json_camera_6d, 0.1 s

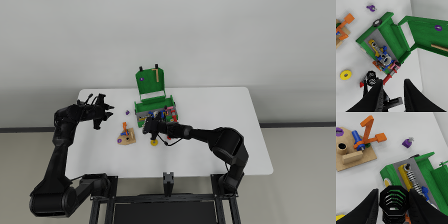R -103 66 937, -60 -5 80, 22 -97 10, 30. L -258 -7 782, 32 -8 94, 24 -96 -16, 19. Camera 991, 1 -50 -87
{"right": {"position": [-0.103, 0.066, 0.937], "rotation": [-0.772, -0.236, -0.590, 0.220, -0.970, 0.100], "gripper": 0.030}, "left": {"position": [-0.258, -0.007, 0.782], "rotation": [-0.916, -0.275, 0.292, 0.237, -0.958, -0.161], "gripper": 0.019}}

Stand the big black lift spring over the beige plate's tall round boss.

{"right": {"position": [-0.175, 0.087, 0.924], "rotation": [-0.603, -0.416, -0.680, 0.253, -0.909, 0.332], "gripper": 0.000}, "left": {"position": [-0.258, -0.010, 0.782], "rotation": [-0.915, -0.279, 0.293, 0.238, -0.957, -0.168], "gripper": 0.019}}
